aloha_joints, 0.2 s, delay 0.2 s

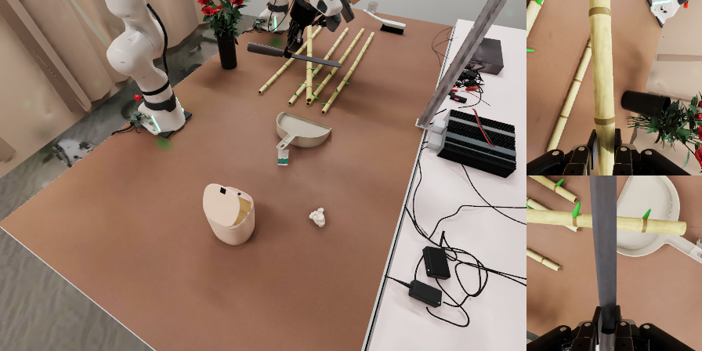R joints 15 7 7 -100 5 88 -9, 460 -311 329, -31 -3 -95, 49 -86 -13, 17. L joints -17 29 -19 -90 -32 87 36, 376 92 257, -72 -30 -62, -55 -30 78, 21. Camera 817 -1084 770, -32 52 -79, 87 49 -3
[-0.303, 0.514, -0.324, -1.575, -0.559, 1.511, 0.628, 0.24, 0.259, 0.123, 0.128, -1.738, 0.079, 1.534, -0.151, 0.19]

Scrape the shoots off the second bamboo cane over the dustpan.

[-0.309, 0.479, -0.316, -1.620, -0.532, 1.544, 0.638, 0.00, 0.307, 0.250, 0.176, -1.584, 0.152, 1.427, -0.083, 0.00]
